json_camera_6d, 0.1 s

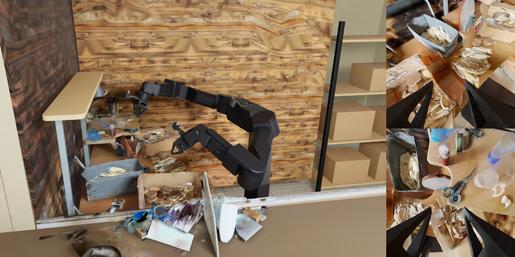R -326 -84 1969, -39 90 17, -36 -32 88, 61. L -81 106 1657, -62 55 56, 49 -29 82, 63. Base. Camera 864, 0 -94 -34
{"right": {"position": [-0.326, -0.084, 1.969], "rotation": [-0.849, -0.281, -0.446, -0.356, -0.320, 0.878], "gripper": 0.061}, "left": {"position": [-0.081, 0.106, 1.657], "rotation": [-0.616, -0.784, 0.084, 0.486, -0.294, 0.823], "gripper": 0.063}, "base": [0.000, 0.000, 0.000]}

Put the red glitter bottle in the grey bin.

{"right": {"position": [-0.326, -0.084, 1.969], "rotation": [-0.850, -0.279, -0.446, -0.355, -0.321, 0.878], "gripper": 0.062}, "left": {"position": [-0.081, 0.106, 1.657], "rotation": [-0.616, -0.783, 0.084, 0.487, -0.294, 0.823], "gripper": 0.064}, "base": [0.010, 0.000, 0.000]}
